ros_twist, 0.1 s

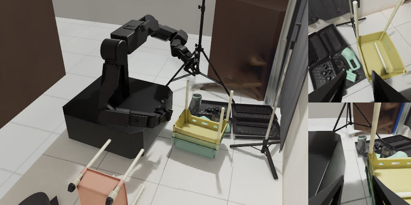R 380 -33 278, 7 96 -27, 100 -7 0, 48. L 478 187 461, 70 -23 -67, -31 -95 0, 43. Base. Camera 950 -1482 1403, -35 75 -56, 91 42 0

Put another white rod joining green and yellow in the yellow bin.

right_twist: {linear: {x: -0.001, y: 0.041, z: -0.041}, angular: {x: -0.01, y: -0.06, z: 0.10}}
right_gripper: {position: 0.049}
left_twist: {linear: {x: -0.014, y: 0.052, z: 0.010}, angular: {x: -0.08, y: -0.02, z: -0.05}}
left_gripper: {position: 0.044}
cmd_vel: {linear: {x: 0.000, y: 0.000}, angular: {z: 0.02}}
